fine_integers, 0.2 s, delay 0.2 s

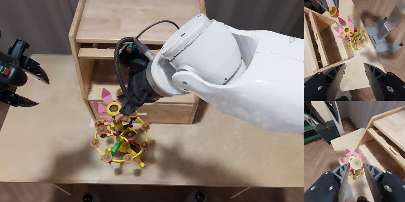R 390 14 406, 29 54 -79, 87 -49 -1, 34. L 392 210 419, 17 -30 -94, -88 39 -28, 50. Camera 94 -45 861, 52 -1 -85, -1 -100 0
39021,1417,40642,-23302,-13498,-7880,3363,39227,21004,41899,16353,-26087,5460,5001

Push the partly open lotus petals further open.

39442,4737,38776,-23441,-13480,-7806,0,39391,21882,41917,16415,-26070,5486,4987
